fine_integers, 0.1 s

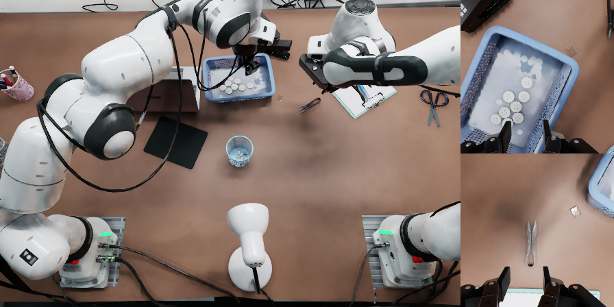R 506 -277 142, 0 0 -100, 83 56 0, 44. L 569 -9 166, 2 -3 -100, -86 -51 0, 42. Camera -46 29 1028, 32 2 -95, -1 -100 -2
50618,-27720,14151,-14780,-27662,-38,4432,56890,-925,16551,27191,-15435,453,4242

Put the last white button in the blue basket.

done
